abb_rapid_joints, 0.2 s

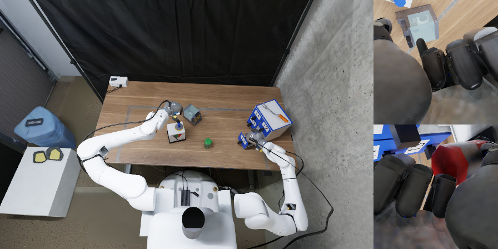R joints -82 -52 26 -115 -85 47 10, 478 -416 96, 42 -49 -77, -83 -55 -10, 46, tips -62 -138 229, -59 -196 229, -27 -140 130, -8 -146 122, 9 -152 116. L joints -25 67 90 -137 9 41 -28, 531 98 251, -1 0 -100, 100 -8 -1, 42, tips -63 146 219, -63 199 219, -28 152 127, -8 157 118, 9 162 111. Camera -86 39 1314, 47 1 -88, 3 -100 1
T_ROB_R: MoveAbsJ [-82.0,-51.5,26.3,-115.2,-85.4,47.0,10.4], vmax, fine, tool0;
T_ROB_R: g_MoveTo 45.9;
T_ROB_R: Set_thumb [-61.6,-138.0,228.9];
T_ROB_R: Set_index [-58.8,-196.1,228.5];
T_ROB_R: Set_middle [-27.3,-139.8,130.4];
T_ROB_R: Set_ring [-7.8,-146.3,121.7];
T_ROB_R: Set_little [8.9,-151.5,115.9];
T_ROB_L: MoveAbsJ [-25.3,67.1,89.9,-136.5,8.5,40.6,-28.2], vmax, fine, tool0;
T_ROB_L: g_MoveTo 42.3;
T_ROB_L: Set_thumb [-62.9,145.7,219.0];
T_ROB_L: Set_index [-63.4,199.1,219.3];
T_ROB_L: Set_middle [-27.8,151.7,126.7];
T_ROB_L: Set_ring [-8.4,157.4,117.7];
T_ROB_L: Set_little [9.2,162.1,111.3];

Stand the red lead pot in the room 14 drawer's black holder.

T_ROB_R: MoveAbsJ [-80.3,-51.8,24.0,-113.6,-86.6,46.2,9.4], vmax, fine, tool0;
T_ROB_R: g_MoveTo 0.0;
T_ROB_L: g_MoveTo 43.8;
T_ROB_L: Set_thumb [-62.8,146.2,219.0];
T_ROB_L: Set_index [-63.2,198.7,219.3];
